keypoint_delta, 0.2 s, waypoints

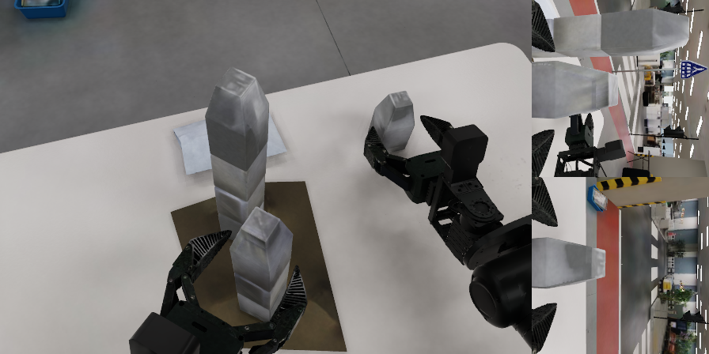R 217 684 506, -24 26 94, 97 0 25, 85. L 2 543 223, 48 18 86, 87 0 -49, 85. Camera 745, 0 87 50, 100 0 0

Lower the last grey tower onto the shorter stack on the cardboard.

R498507504495499500504499502 L500500500495500502503500498
